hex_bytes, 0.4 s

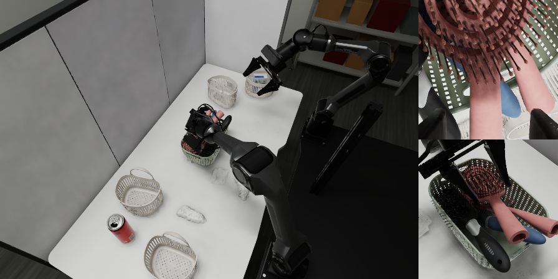R 166 605 739, -78 56 -30, -42 -11 90, 100. L -1 743 658, 17 74 65, -74 -34 59, 47. Camera 897, 0 79 61, 100 0 0

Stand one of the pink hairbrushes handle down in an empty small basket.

8008008008008008000008027E49A88198007D5889
